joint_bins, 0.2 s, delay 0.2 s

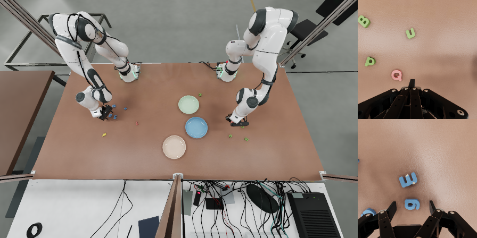R joints -6 18 -9 -143 9 160 -87, 451 -653 12, 1 0 -100, 91 -41 0, 74. L joints -3 15 -5 -131 4 146 -14, 527 461 79, 0 1 -100, 5 -100 -1, 1. Camera 854 30 1051, -33 -1 -94, 0 100 -1

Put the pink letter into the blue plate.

128 128 128 128 128 128 128 212 131 130 129 126 127 132 131 117
